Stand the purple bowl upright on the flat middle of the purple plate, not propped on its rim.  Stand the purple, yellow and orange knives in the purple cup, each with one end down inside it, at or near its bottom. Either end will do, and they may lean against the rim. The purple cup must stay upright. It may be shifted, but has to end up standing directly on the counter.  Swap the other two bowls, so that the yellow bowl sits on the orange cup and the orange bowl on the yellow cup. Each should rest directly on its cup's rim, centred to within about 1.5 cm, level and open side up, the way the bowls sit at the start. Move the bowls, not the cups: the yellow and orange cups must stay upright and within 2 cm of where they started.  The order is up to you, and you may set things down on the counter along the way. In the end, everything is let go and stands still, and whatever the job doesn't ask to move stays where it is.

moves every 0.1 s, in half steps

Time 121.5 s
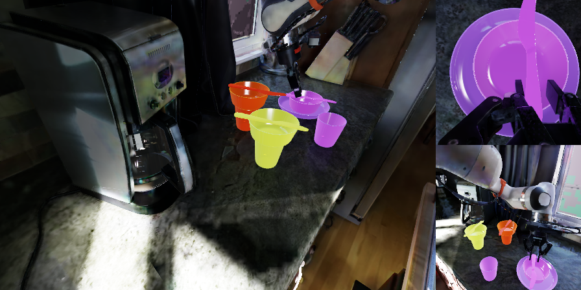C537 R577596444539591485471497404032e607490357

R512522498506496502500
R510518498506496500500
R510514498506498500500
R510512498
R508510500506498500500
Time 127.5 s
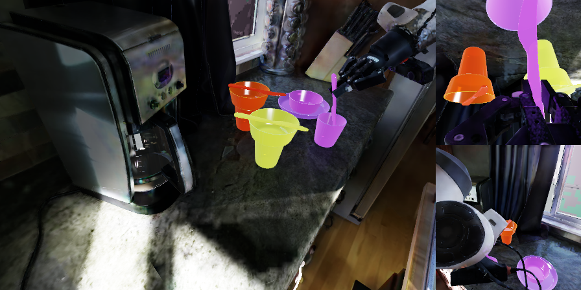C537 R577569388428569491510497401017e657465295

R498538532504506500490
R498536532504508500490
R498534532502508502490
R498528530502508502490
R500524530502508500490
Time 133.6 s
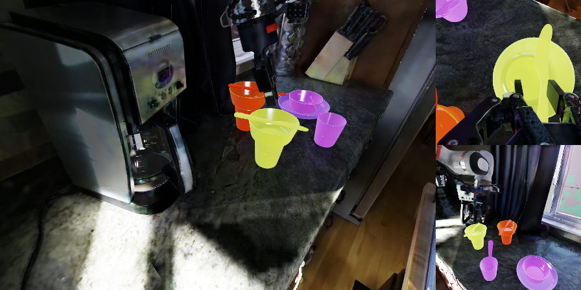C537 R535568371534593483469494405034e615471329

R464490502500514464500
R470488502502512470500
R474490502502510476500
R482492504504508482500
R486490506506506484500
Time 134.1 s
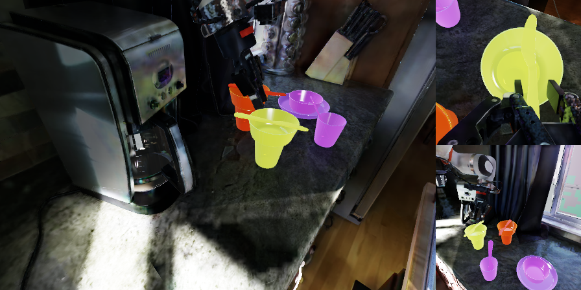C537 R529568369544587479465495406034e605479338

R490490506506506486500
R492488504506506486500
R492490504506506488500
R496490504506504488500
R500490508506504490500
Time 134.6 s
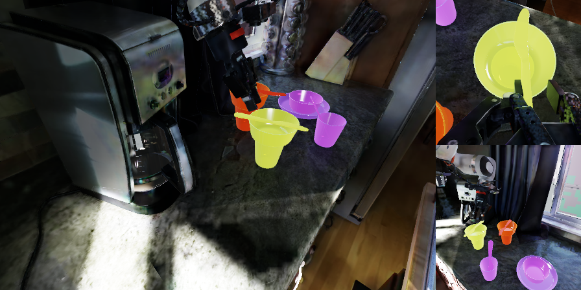C537 R525569368546586478464495407034e601482340

R506490510508504490500
R510488512508504490500
R512486512508504490500
R512486510508504490500
R512488510508504492500
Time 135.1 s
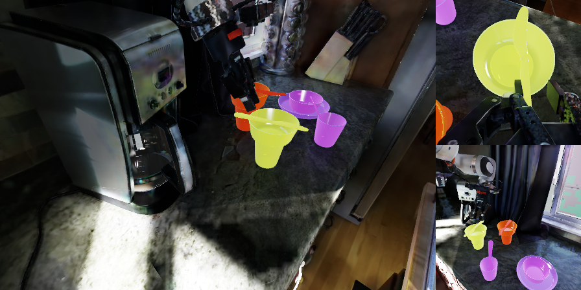C537 R525569368546586478465495407034e600483341

R514488510508504492500
R514488510508504492500
R514488510508504492500
R514488510508504492500
R514488510508504492500
R512490508506504492500
R508492506504504496500
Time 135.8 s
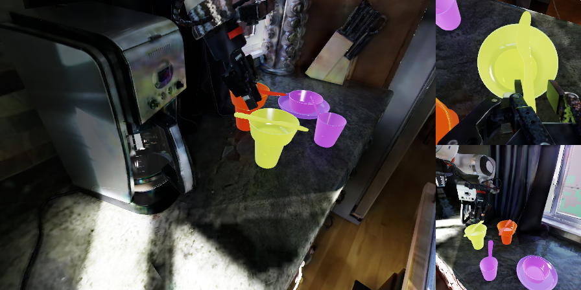C537 R526567369548585480463499407034e600483340

R504496504
hold
hold
hold
hold
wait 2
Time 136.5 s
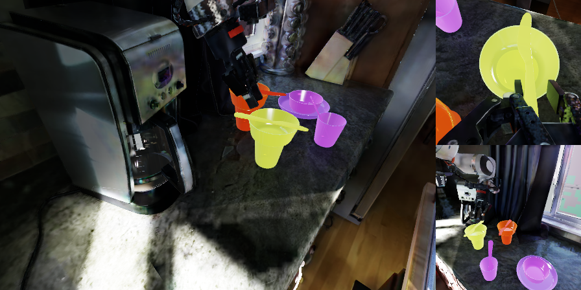C537 R526567369549585480462500407034e600483341

hold
hold
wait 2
R508520494
R516538492500498498500
R522548488
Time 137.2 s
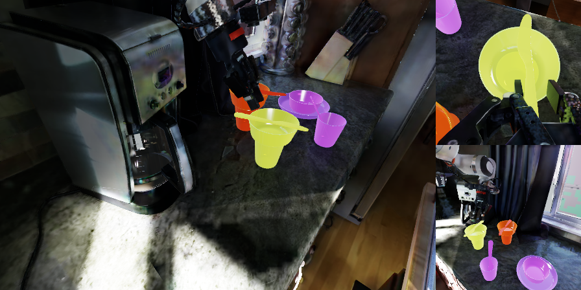C537 R527568369549584479462500407034e600483341

R524554488
R522548492
R520540494
R518528496
R516522496504498506500
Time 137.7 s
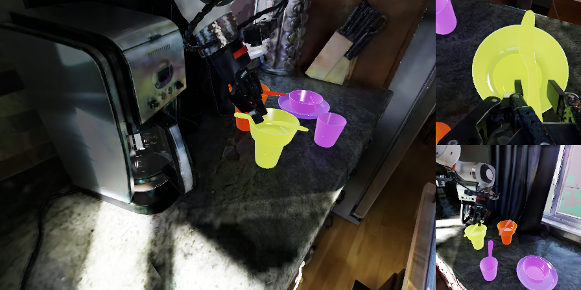C537 R530576367551583479463499407034e600483341

R514514496504498506500
R514510498504498506500
R514506498504498506500
R512506498504498506500
R512504500504498506500
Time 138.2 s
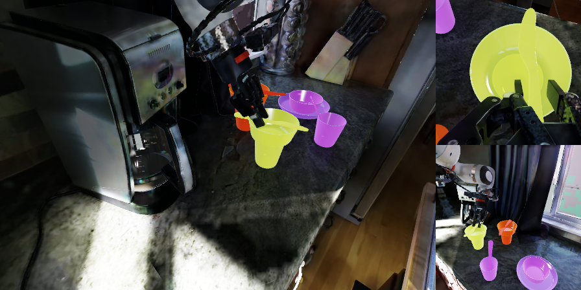C537 R531578367551583479463499407034e601483341

R510502500504500506500
R510500500502500504466
R508500500502500504466
R508500500502498504469
R508500498502498504479
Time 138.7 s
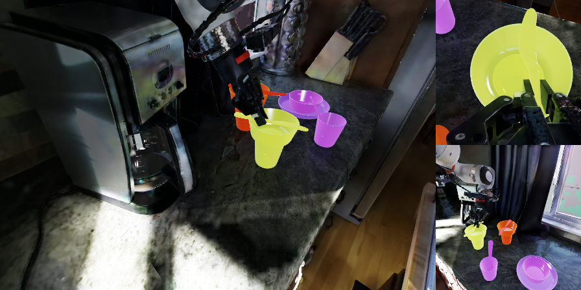C537 R531578367551583479463499407014e601482341

R508486498502498504486
R508474498502498504486
R508452498502498504486
R510434498
R510442498
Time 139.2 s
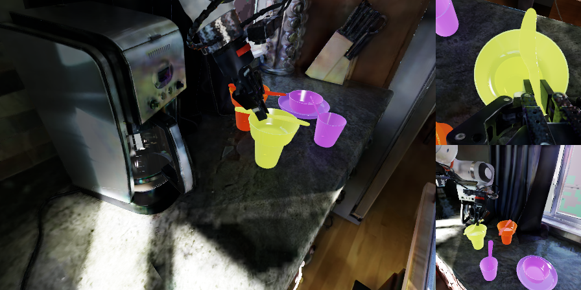C537 R531574367551584480463501407014e602481340

R508460496
R506478494
R506490494
R506494494
R506494494
R506494494
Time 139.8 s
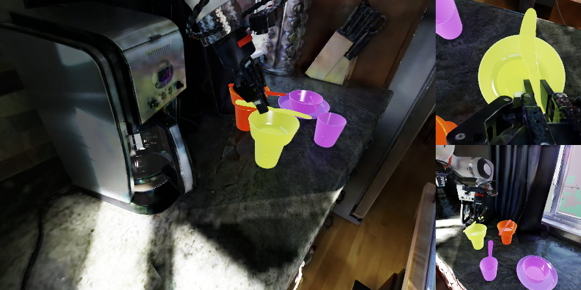C537 R531570367550584481463501407014e603480339

R506494494
R506494494
R508494496
R508498498
R506500500
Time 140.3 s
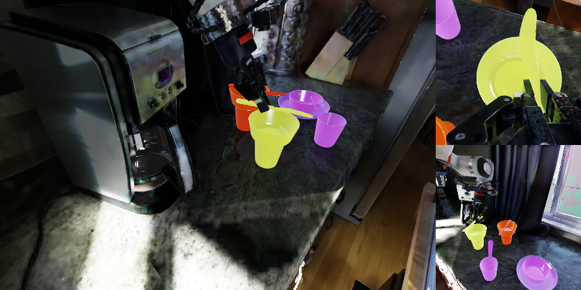C537 R531569367550585480464499407014e604479338

R506502500
R504504498
R504504498
R504504498
R504504500
R504504500
R502502500
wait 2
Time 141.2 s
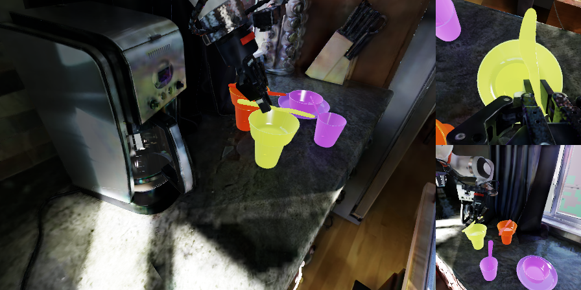C537 R532569367550584480464499407014e604479338

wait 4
R508502510502498508490
R518502520504498514490
R528492528506494528490
R538480530506490540490
R548470528508486548490
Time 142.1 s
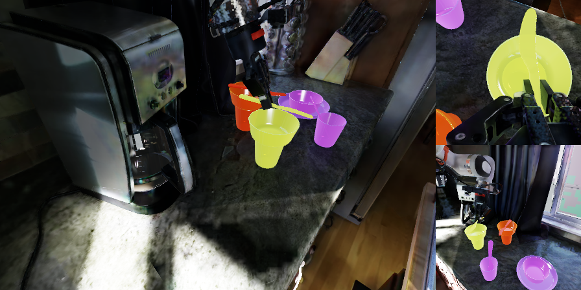C537 R534569371538591482467495406014e611474332

R558466523511486550490
R566466519513484552490
R568470517515484552490
R570474515515484552490
R572478515515484552490
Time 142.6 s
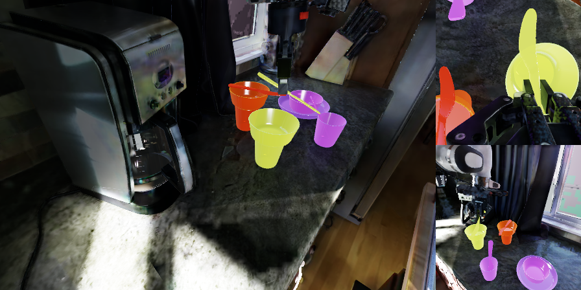C537 R543562376507599488478489403014e629464312

R574480515515484552490
R574482517515484550490
R574482517515484550490
R572484515515484550490
R570486513515482552490
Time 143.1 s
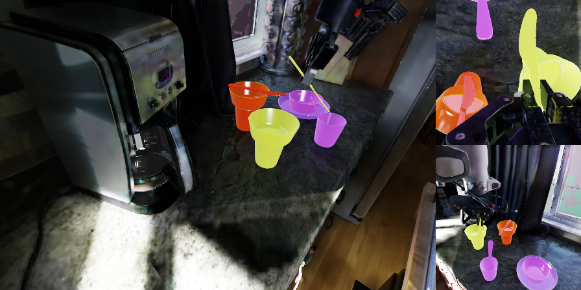C537 R556558381474596493490490401014e644464294

R568488513515482552490
R568490511513482552490
R568492513513482550490
R562496515512484546490
R558500517512486542490
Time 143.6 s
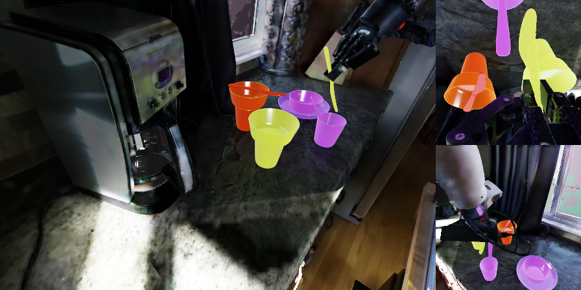C537 R570557385447584495500494400014e657467286

R546508522508488528490
R536514528506492516490
R526526532504494506490
R520536536504494502490
R510562530
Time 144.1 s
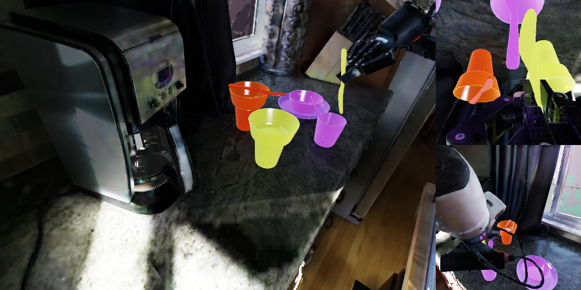C537 R580560389435576495505498400014e661468287

R502578526
R494584520500498494490
R492576516500498494490
R492564516500498494490
R492552516502496494490
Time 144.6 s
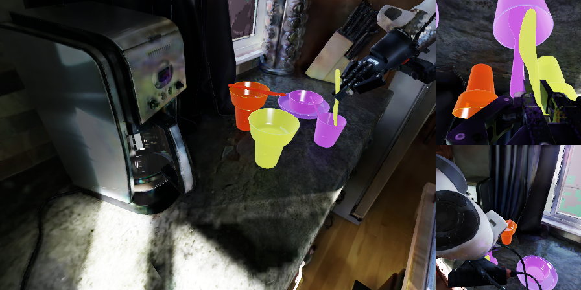C537 R580573390435576495505497400014e659466295

R494542516502496496490
R494532516
R494528516
R494526516
R494526514
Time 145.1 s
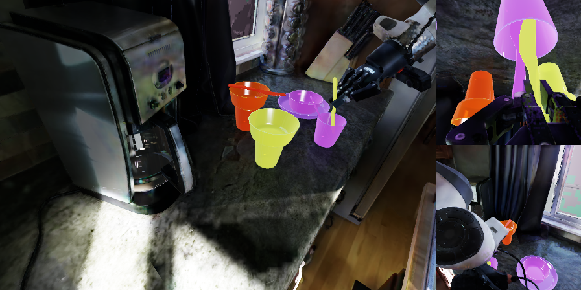C537 R580578390435576495505497400014e657465299

R494528514
R494526514
R494520514
R494514514
R494510514
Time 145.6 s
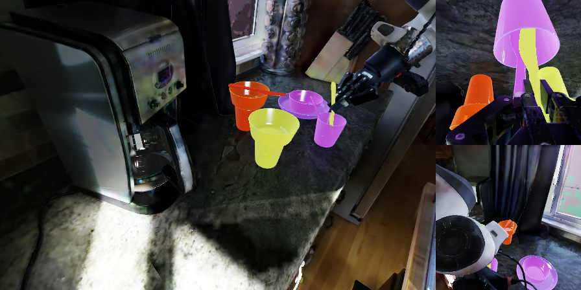C537 R580580390435576495505497400014e656465301

R494506514
R494504514
R494502512
R496500512
R496500510
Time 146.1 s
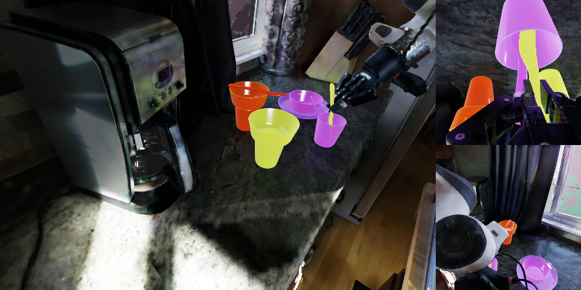C537 R580581390436577495506498400014e655464302

R496500510
R496500510
R496498510
R496498510
R496498510
R496498510
R496498510
R496500508
R498500506
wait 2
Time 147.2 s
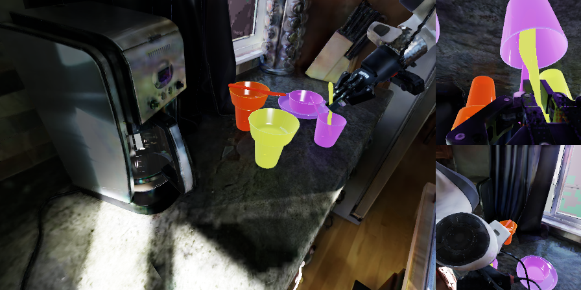C537 R579581392436577495506498400014e655464303

hold
hold
hold
R500500498500500500520
R500500498500500500520
R500500498500500500520
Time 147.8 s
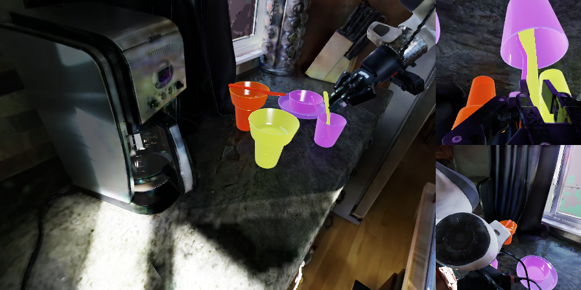C537 R579581392436577495506498400027e655464303

R500498498500500500512
R512476500
R524452502
R522424504498504490500
R518400500496508482500
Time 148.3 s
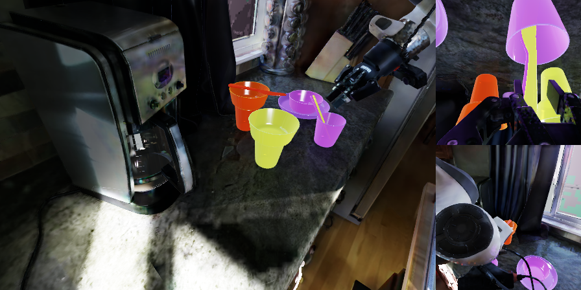C537 R581578393437578495506499400034e655464302

R486404504494514470500
R458420506492518462500
R462452502492514468500
R452478510492516464500
R450496521490518460500
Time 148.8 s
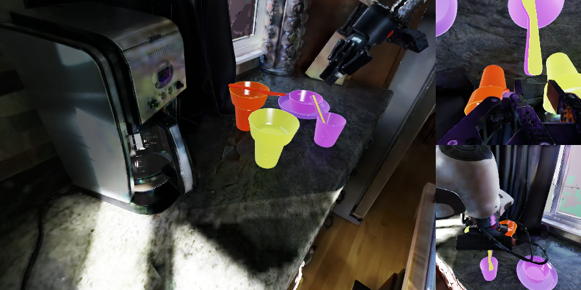C537 R572563395452588499498497400034e653465296

R458502522490516464500
R446506529490516460500
R440508535488518458500
R450508532490516462500
R442508537490518460500
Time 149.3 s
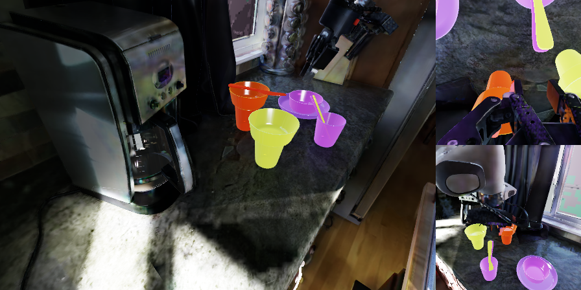C537 R559563398471596498489495401034e642463305

R438508541490520458500
R450506536492518462500
R440504541492520460500
R436504543492520458500
R448502539494518462500
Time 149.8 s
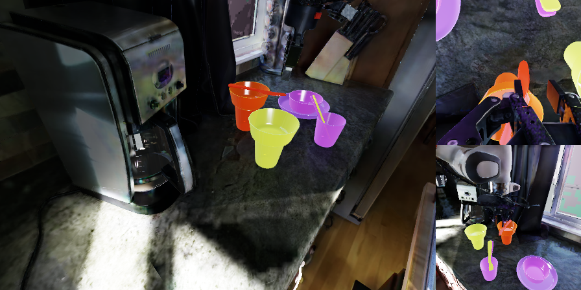C537 R547564403492600496480494402034e629465319

R438502543494520462500
R432502543494522458500
R440500539496518462500
R436500539496518464500
R442500539498516468500
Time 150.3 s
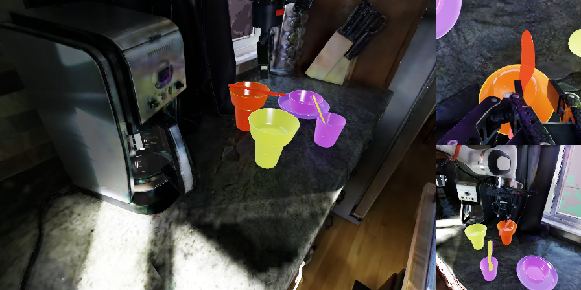C537 R535565407511599492471495404034e616472334

R450498536498516470500
R456496534500514474500
R472494528500512480500
R478494526502510484500
R484494524502510486500
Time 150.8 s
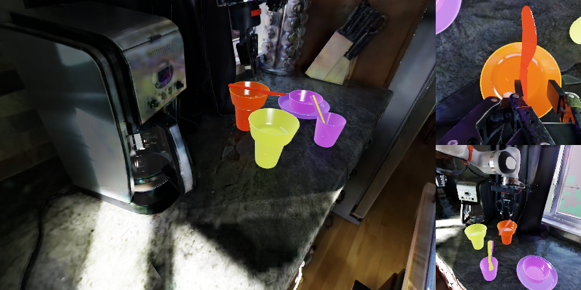C537 R528566410520597489467496406034e606480343

R488494520502508488500
R488494518504508490500
R490494518504508490500
R492494516504508490500
R494494516504508490500
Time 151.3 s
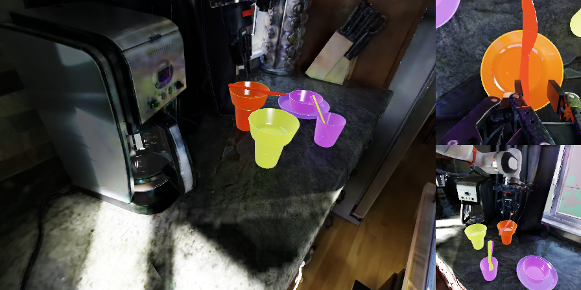C537 R523567412522597489466497406034e602485346

R498494514504506490500
R504492512504506490500
R508492510504506490500
R512490510504506492500
R512490510504506492500
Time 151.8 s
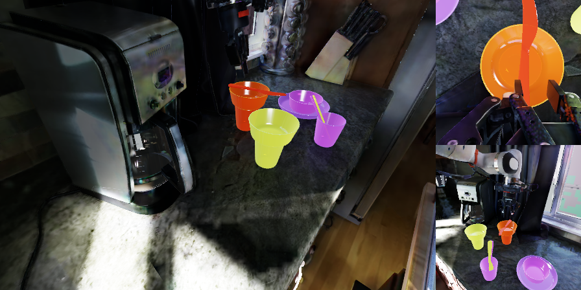C537 R522567413523597488466497406034e600487347

R514490508504506492500
R514490508504506492500
R514490508504506492500
R514490508504506492500
R514492508504506492500
R514492508504506492500
R514492508504506492500
R514490508504506492500
R516490508504506492500
R516490506504506492500
R516490506504506492500
R516492506504506492500
R514492506504506492500
R514492506504506492500
R514490508504506492500
R514490508504506492500
R514490508504506492500
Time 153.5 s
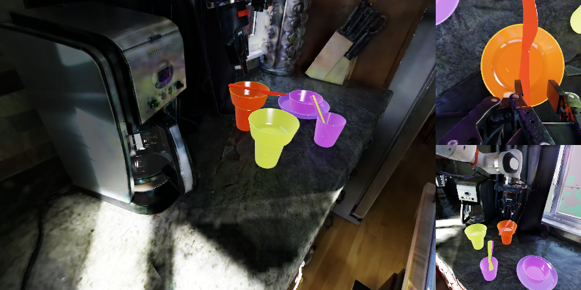C537 R522567413523597488466497406034e600488348

R516492506504506492500
R516492506504506492500
R512492506504506494500
R510494506504504496500
R510494504504504496500
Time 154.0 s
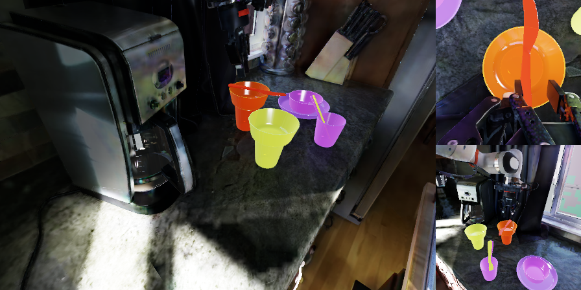C537 R522567413524596488465497406034e600488348

R514514502504504496500
R518536500504504496500
R522548500504504496500
R524556502504504496500
R524548504504504498500
R522538504506504498500
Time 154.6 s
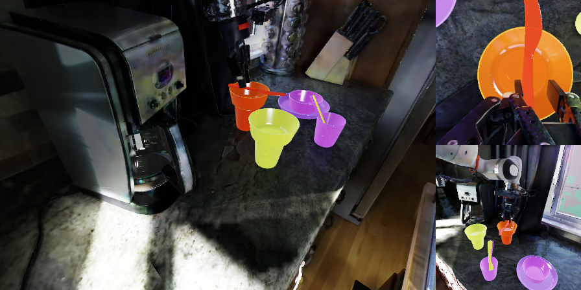C537 R524575412525596487465497407034e599488348

R520526504506504500500
R520518504506504500500
R520512504506504500500
R520508506506504498500
R520504506506504498500
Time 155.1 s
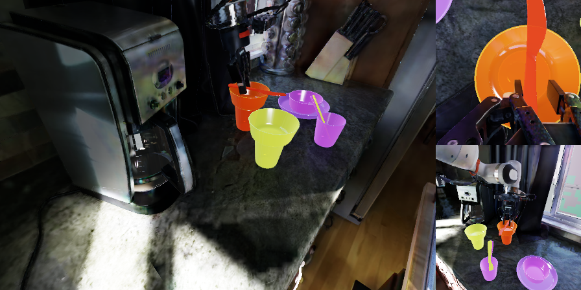C537 R524579412526596488464497407034e600488348

R518502506506504500500
R518500506
R518498506
R518496504504504500466
R518494504504504500466
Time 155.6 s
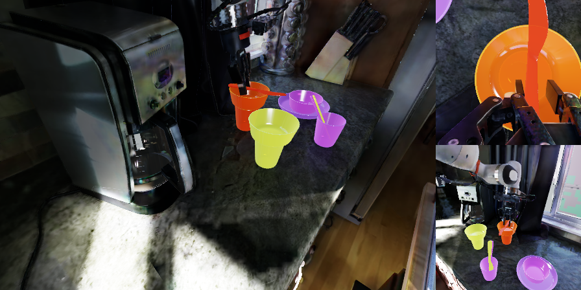C537 R524580412525596488464498407032e600488348

R518494504504502500468
R516494504504502500478
R516480504504502500484
R516468504504502500484
R516446504504502500484
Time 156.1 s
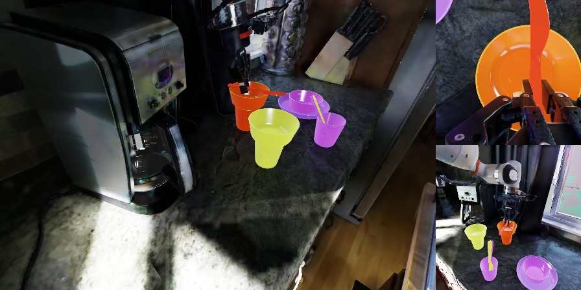C537 R524579412525596488464498407016e600488348

R518428502
R520438500
R518454500
R518474498
R516486498
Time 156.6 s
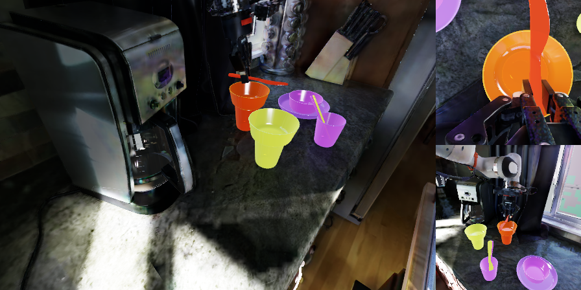C537 R525572413524596490464499407016e601486347

R516490498
R516490498
R516490498
R516490498
R514490498
R512490500
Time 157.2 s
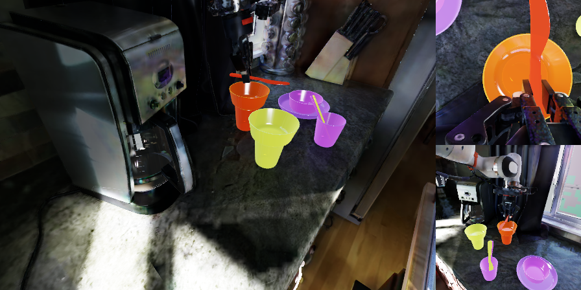C537 R526571412525596489463499407016e601486347

R510492500
R506496498
R504500498
R504502498
R504502498
R504502498
R504502498
R504502498
R504502498
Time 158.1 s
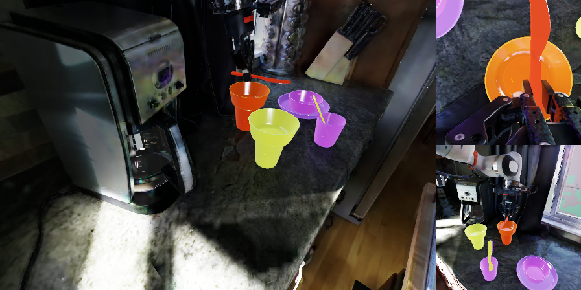C537 R526570413525596489463499407016e602485346

hold
hold
hold
hold
hold
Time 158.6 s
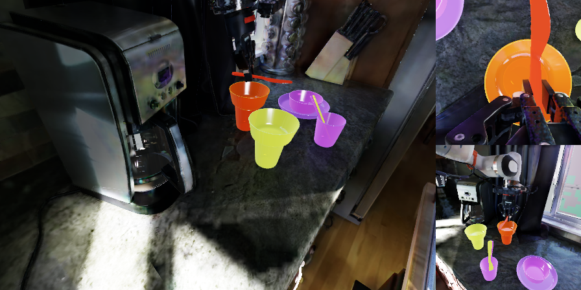C537 R527570412526596489463499407016e603484346

hold
R496502502
R508484498502500506490
R518466494504498514490
R534448486508496528490
R548438478510494542490
R564434463513494552490
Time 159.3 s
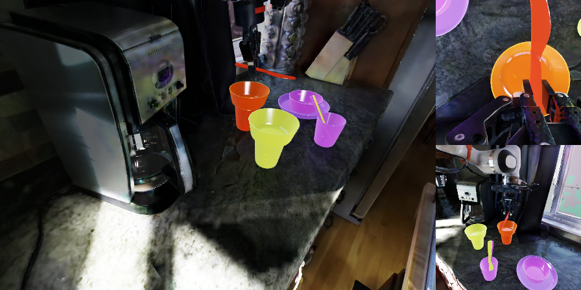C537 R530564413513599494466499406016e611477339

R578436455513494556490
R587440449513494556490
R591444449515494556490
R594450451515494558490
R594452455517494560490
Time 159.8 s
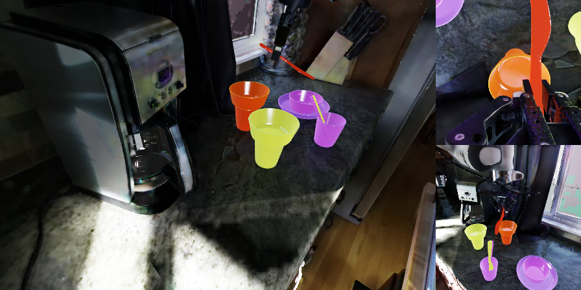C537 R543553407480598502472496404016e632465316

R594456457517494560490
R594458459517496560490
R592466459517494560490
R588470459517494560490
R582480459517494562490
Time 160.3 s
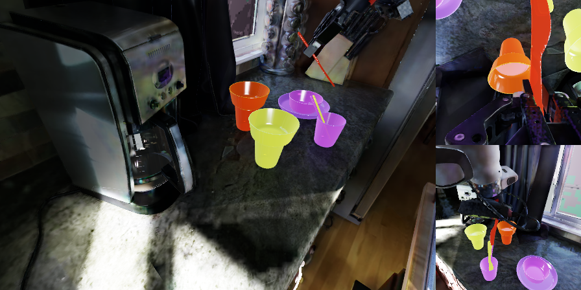C537 R561548401448585509477496403016e651465295

R576486459517494562490
R568496463517492562490
R560502465517492560490
R544512474515494550490
R532520482510496540490
